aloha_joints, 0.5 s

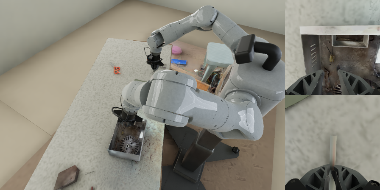R joints 15 -63 -58 -65 61 24 50, 508 -263 37, -1 0 -100, 97 -26 -1, 7. L joints 134 59 -106 -110 -80 37 -14, 416 267 91, 19 14 -97, -92 -31 -23, 20. Camera 128 572 853, 32 -54 -78, -86 -51 0
[2.339, 1.026, -1.841, -1.911, -1.390, 0.644, -0.241, 0.26, 0.263, -1.104, -1.009, -1.127, 1.073, 0.418, 0.874, 0.09]

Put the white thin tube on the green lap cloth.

[2.547, 1.023, -1.862, -1.797, -1.360, 0.588, -0.164, 0.26, 0.353, -1.093, -0.843, -1.537, 1.110, 0.694, 0.675, 0.00]
